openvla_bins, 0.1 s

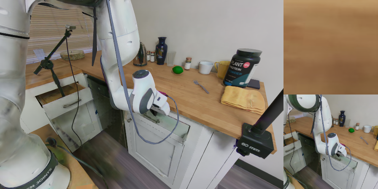R 85 122 714, 26 61 75, 79 31 -53, 0. Camera 376, -1 -85 -53

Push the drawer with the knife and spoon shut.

126 129 126 127 128 128 0
